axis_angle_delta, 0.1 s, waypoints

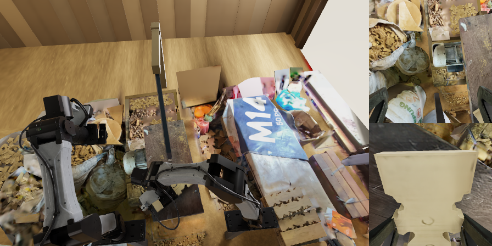R 121 78 28, -1 -4 -100, 85 53 -3, 65. L 274 312 303, 48 1 -88, 0 -100 -1, 98. Camera -127 2 916, 57 -4 -82, -9 -100 -2

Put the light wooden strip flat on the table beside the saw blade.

right position: 0.1 0.2 1.2; rotation: 0.80 -0.59 -0.10 1.5; gripper: 4.8
left position: 0.0 0.0 0.0
